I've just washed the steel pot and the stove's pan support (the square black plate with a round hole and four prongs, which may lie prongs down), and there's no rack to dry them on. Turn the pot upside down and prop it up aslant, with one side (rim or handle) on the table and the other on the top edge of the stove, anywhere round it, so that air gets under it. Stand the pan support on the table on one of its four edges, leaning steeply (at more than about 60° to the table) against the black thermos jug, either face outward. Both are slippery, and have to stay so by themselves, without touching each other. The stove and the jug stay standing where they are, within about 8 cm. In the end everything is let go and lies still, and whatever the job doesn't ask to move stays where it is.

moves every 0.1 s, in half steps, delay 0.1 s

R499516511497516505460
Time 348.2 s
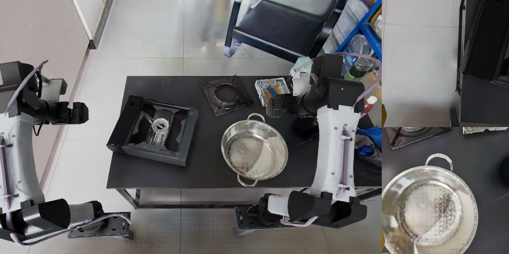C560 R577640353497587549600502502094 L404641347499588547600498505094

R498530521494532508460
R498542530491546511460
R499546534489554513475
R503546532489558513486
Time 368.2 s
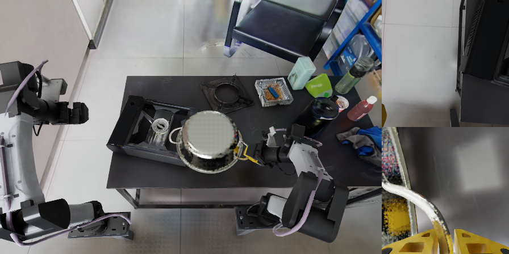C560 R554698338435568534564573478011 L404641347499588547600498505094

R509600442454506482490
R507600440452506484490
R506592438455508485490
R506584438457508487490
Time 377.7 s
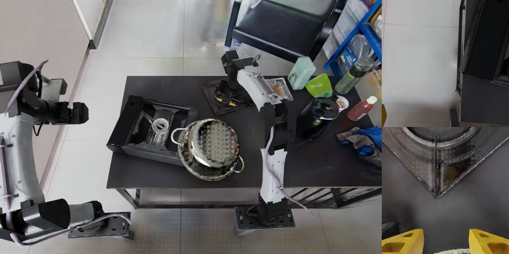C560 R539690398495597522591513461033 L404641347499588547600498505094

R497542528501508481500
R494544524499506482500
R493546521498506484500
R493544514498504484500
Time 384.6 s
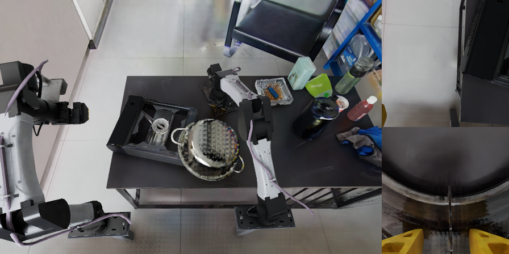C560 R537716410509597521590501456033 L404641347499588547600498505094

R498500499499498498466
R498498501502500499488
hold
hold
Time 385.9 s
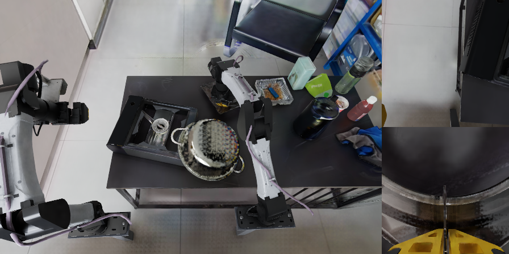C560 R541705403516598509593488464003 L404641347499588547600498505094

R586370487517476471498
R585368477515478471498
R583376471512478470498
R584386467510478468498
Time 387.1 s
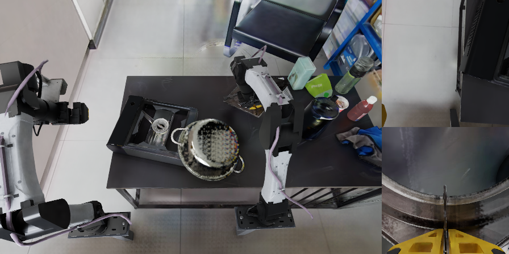C560 R572683385545589508589455499003 L404641347499588547600498505094

R584386467513482463498
R578392468511482464498
R579398464505480459498
R582400459503480456498
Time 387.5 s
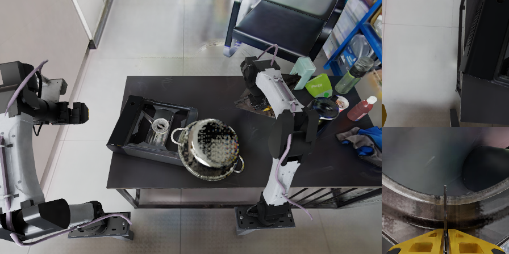C560 R582674379555583511582444510003 L404641347499588547600498505094

R568410467507484463498
R568414467504482460498
R571418464501480456498
R574422459491480453498
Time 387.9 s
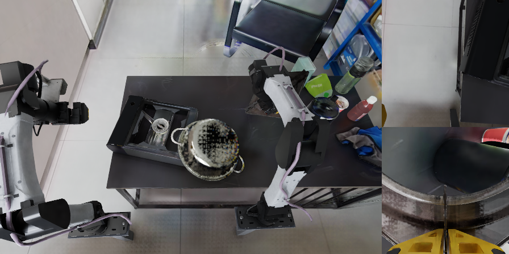C560 R591669373565575513572434521003 L404641347499588547600498505094

R576422461487480452498
R572432466485480452498
R567440465483480451498
R560452461477482452498
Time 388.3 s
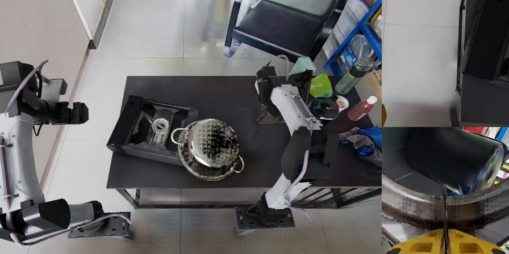C560 R601668368575564515556426537003 L404641347499588547600498505094

R557460460473484455498
R542456470482490465498
R537458475483492467498
R533460485487494468498
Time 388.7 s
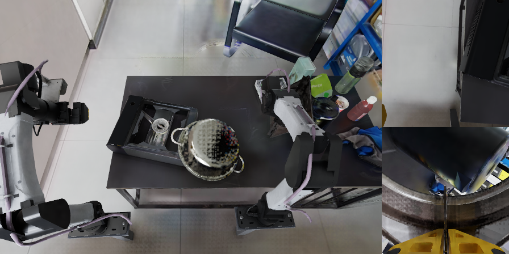C560 R607671364582555513540427555003 L404641347499588547600498505094

R533462485490496470498
R527456484495498474498
R522454490498500476498
R521454492500502477498
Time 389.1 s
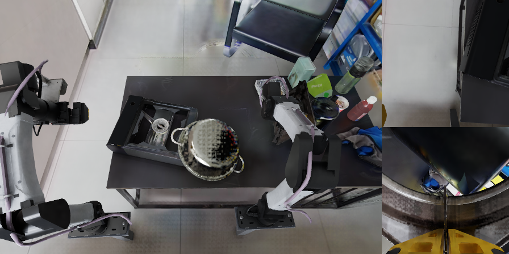C560 R610674363586550512531431566003 L404641347499588547600498505094

R521456494502502479498
R521460494501502479498
R521464494499502480498
R521464494498502478498
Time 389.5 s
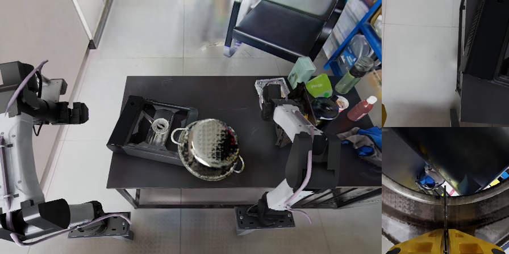C560 R612675363588546512526433570003 L404641347499588547600498505094

R517464495501504481498
R515460494502506483498
R511458495507506486498
R511460495507506488498
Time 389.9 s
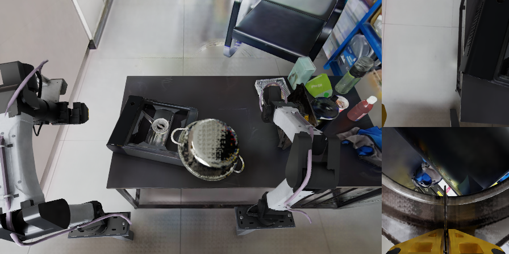C560 R613676362589544512522435573003 L404641347499588547600498505094

R512462497507506488498
R512462497507506488498
R512462497507506488498
R512462497507506488498
R512462497507506488498
R508464498509506489498
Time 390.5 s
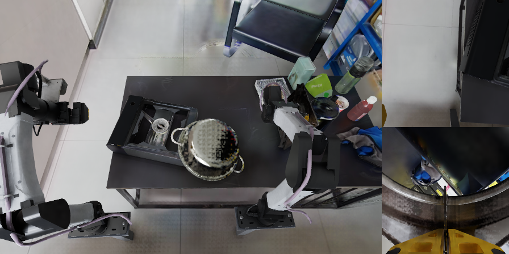C560 R613675362590542511522435573003 L404641347499588547600498505094

R504468501511504493498
R503472503511502495498
R501476504510502497498
R501476504510502497498
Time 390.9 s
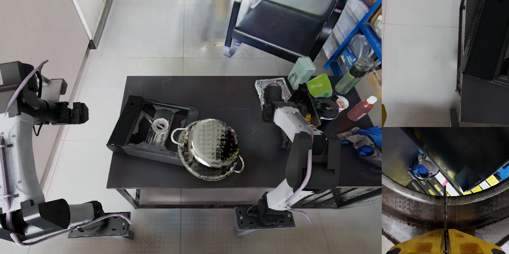C560 R614674362591540510520435573003 L404641347499588547600498505094

R501478504510502499498
R501478504510502499498
R501478504510502499498
R501478504510502499498
R499478504510502499498
R499478504512502499498
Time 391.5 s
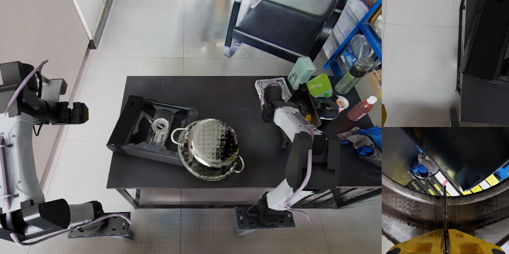C560 R614673361591539509520435573003 L404641347499588547600498505094

R499480504512502499498
R499482504510500499498
R499482504510500499498
R499482504510500499498
R499484504508500500498
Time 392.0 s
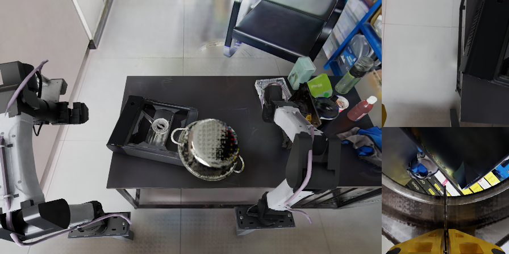C560 R614673361592539509521434573003 L404641347499588547600498505094

R499484504508500500498
R499484504508500500498
R515486508508500500498
R526488512508500500498
R527490509
R519504503
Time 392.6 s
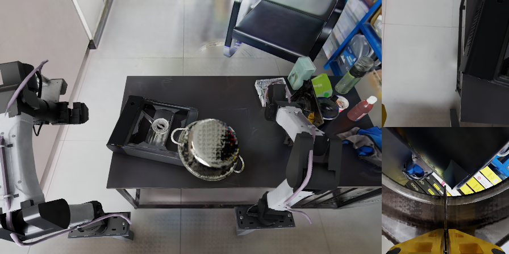C560 R617671363592538510521431569003 L404641347499588547600498505094

R511514503497496503498
R507522502497496503498
R504528499495496504498
R501532498495496504498
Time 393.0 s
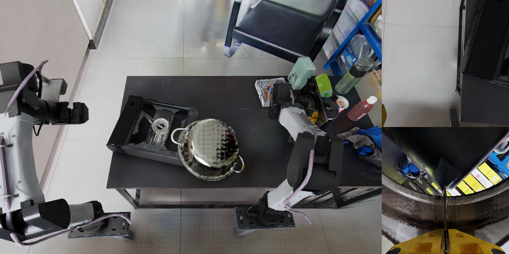C560 R620671364593536510520429568003 L404641347499588547600498505094

R499536498495496505498
R498538499493496506498
R498534501495496505498
R496530501495496505498
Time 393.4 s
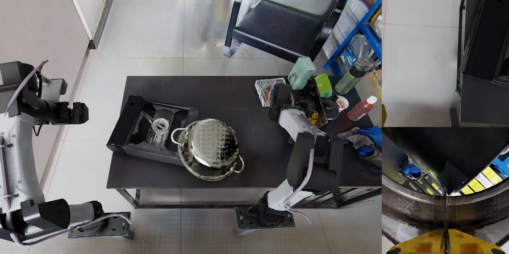C560 R621672364593536510520429568003 L404641347499588547600498505094

R496530501493496506498
R496528501493496506498
R496528501493496506498
R496528501495496504498
R496528499495496504498
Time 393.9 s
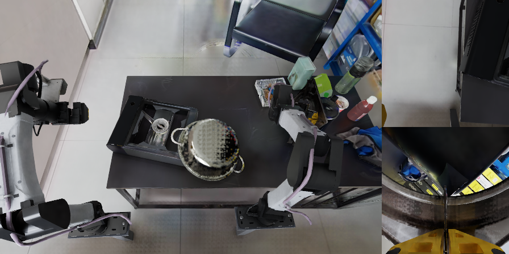C560 R621672364593536511520429568003 L404641347499588547600498505094

R496528499495498504498
R496526499493498506498
R496524499495498505498
R496524501497498505498
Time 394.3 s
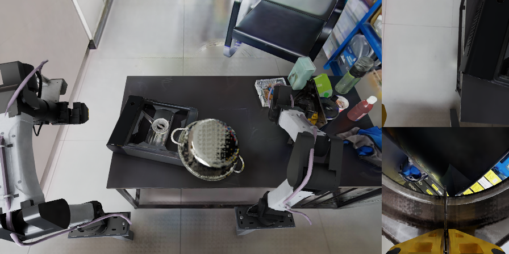C560 R621673363593537510520430569003 L404641347499588547600498505094

R497522503
R497522503
R497522503
R497522503
R497522503
R498518501
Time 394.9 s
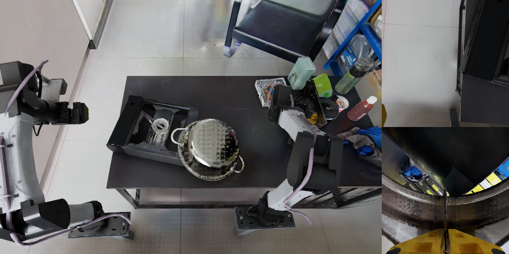C560 R621674364592537510520431569003 L404641347499588547600498505094

R498512501
R498506501
R500506500
R500506500
R500506500
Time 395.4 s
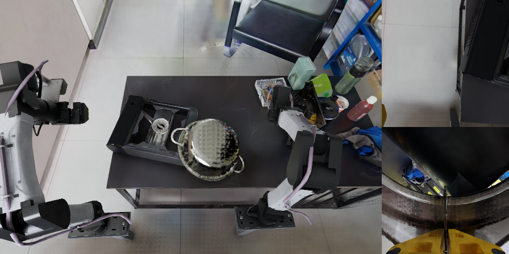C560 R621675364592538511521431569003 L404641347499588547600498505094

R499506498
R499506498
R499506498
R500504500
hold
R502508499
R504514499
R506520498
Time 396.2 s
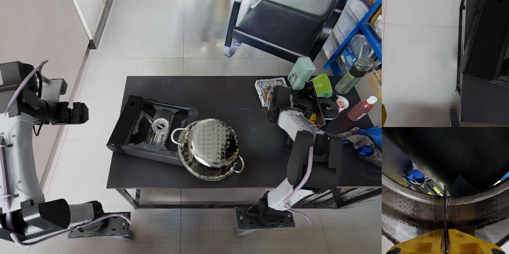C560 R621676364592538511521430569003 L404641347499588547600498505094

R505522496
R507526496494498502498
R505526495492498502498
R500500500500500500498
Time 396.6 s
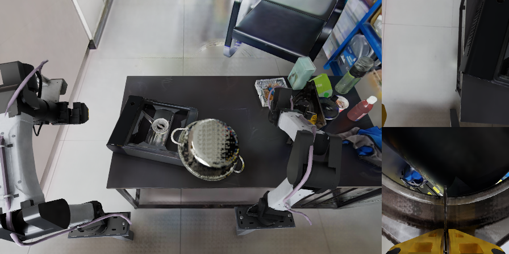C560 R622676364592536512520428567003 L404641347499588547600498505094

hold
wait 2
R502502506496500501498
R505504511492500502498
R507504517488500503498
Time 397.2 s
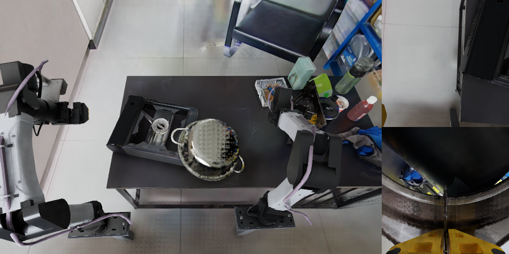C560 R622676364592536511520428567003 L404641347499588547600498505094

R507504517491500505498
R506504513495500504498
R505506511
R503506510
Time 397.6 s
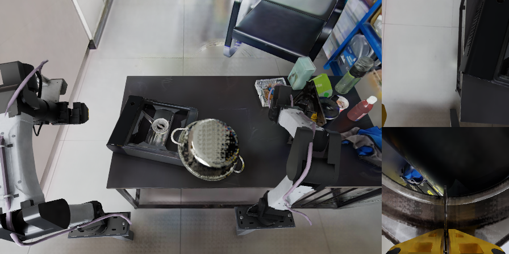C560 R622676365592537509521431569003 L404641347499588547600498505094

R503506510
R503504510
R505504509
R503504510
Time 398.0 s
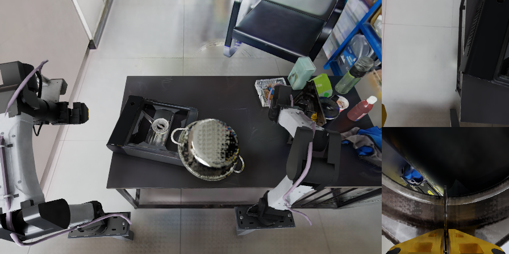C560 R622676365592537509521431569003 L404641347499588547600498505094

R503506510
R503504510
R503504510
R503504510
R503504510
R503504510
R504504507
R504504507
R502504506
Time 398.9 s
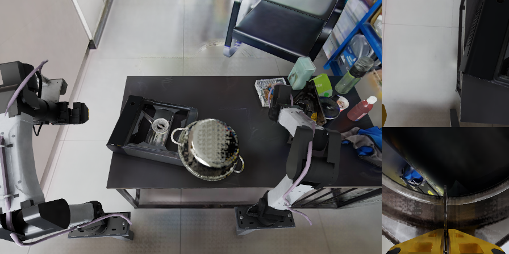C560 R622676366592537509521431569003 L404641347499588547600498505094

R502504506
R502504506497496503532
R502504506497496503532
R502504506497496503520
R500502506
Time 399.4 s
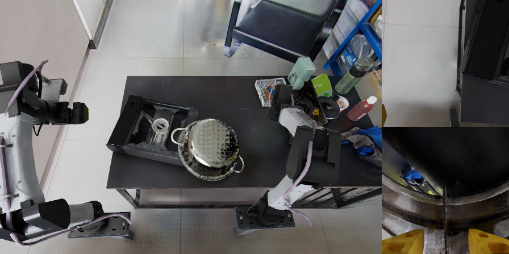C560 R623676366592538509522431569033 L404641347499588547600498505094

R498502507
R498502507
R470492504498496501500
R442480501
R443478503
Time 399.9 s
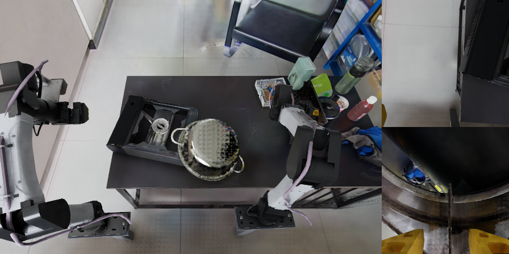C560 R622676364592539507523435572033 L404641347499588547600498505094

R433460512515492496500
R425450508515488496500
R415438507514476496500
R413420507518470497500
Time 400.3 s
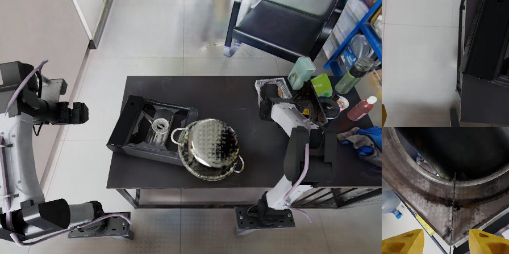C560 R611674365591539511518436575033 L404641347499588547600498505094

R444432501514478498500
R470460496506488498500
R489484497499494498500
R491488498497494497500
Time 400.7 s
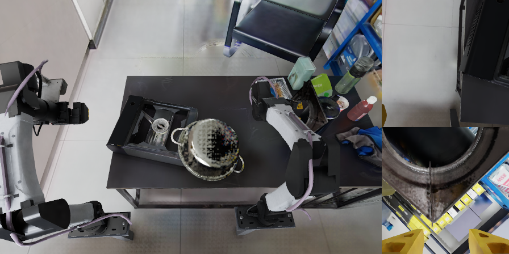C560 R603666366590538522512430571033 L404641347499588547600498505094

R490488501498494499500
R490488501
R490488501
R490488501
R490488501
R492488500
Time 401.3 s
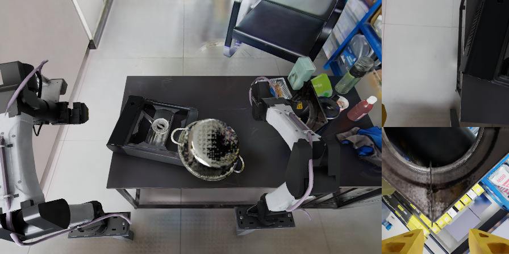C560 R603666366590538523511431572033 L404641347499588547600498505094

R496488499
R498492499
R498494499
R498496499
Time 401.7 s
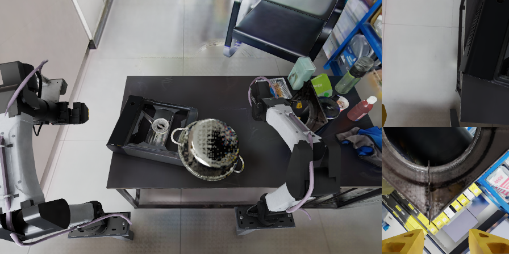C560 R602665366590538524510431572033 L404641347499588547600498505094

R498496499
R498496499
R498496499
R498496499
R499496498
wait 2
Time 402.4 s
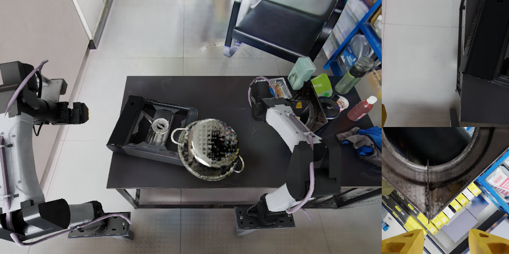C560 R602664366589538524510431572033 L404641347499588547600498505094

hold
hold
hold
hold
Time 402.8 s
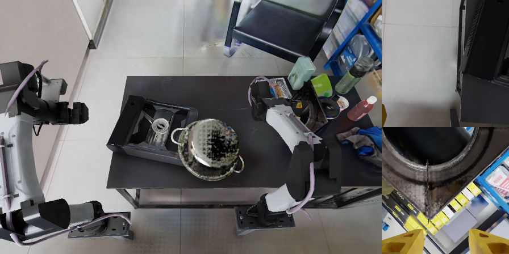C560 R602664366589538524509431572033 L404641347499588547600498505094

hold
hold
hold
hold
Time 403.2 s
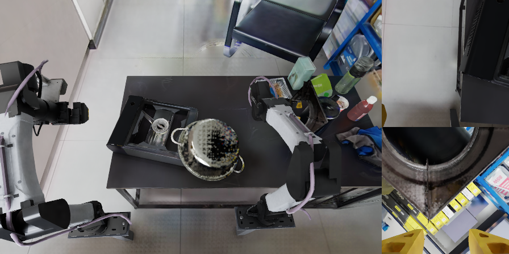C560 R602664366589538524509431572033 L404641347499588547600498505094

hold
hold
hold
hold
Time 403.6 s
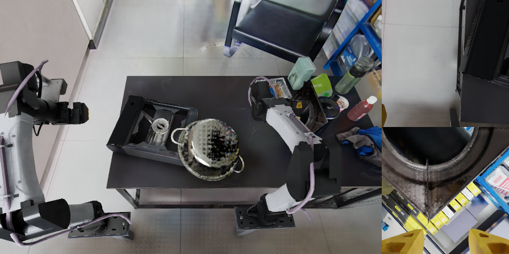C560 R602664366589538524509431572033 L404641347499588547600498505094

done
